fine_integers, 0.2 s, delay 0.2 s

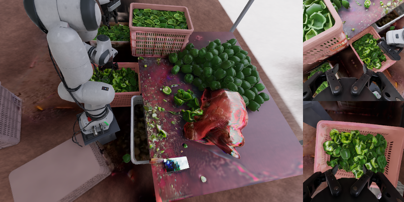R 172 -32 392, -3 10 -99, 96 -27 -6, 89. L 322 190 621, 14 -21 -97, -82 -57 0, 89. Camera 68 -814 1302, 29 38 -88, 88 -46 9
17184,-3192,39198,-24216,-18351,-576,8920,32205,18976,62071,26582,-13903,3430,8885

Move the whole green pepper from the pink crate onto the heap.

16302,-1332,37900,-23901,-18802,-481,8905,32203,18975,62079,26583,-13897,3435,8882
